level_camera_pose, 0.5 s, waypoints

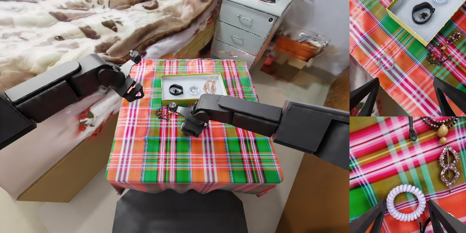R 57 557 277, -23 97 9, 34 0 94, 63. L -150 446 377, 33 88 34, 71 1 -71, 82. Base. Camera 570, 0 86 50, 100 0 0
R514639319477597509534500594063 L463612344533588534571501429082 B500500500

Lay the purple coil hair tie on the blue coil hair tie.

R514639319477597508534500594046
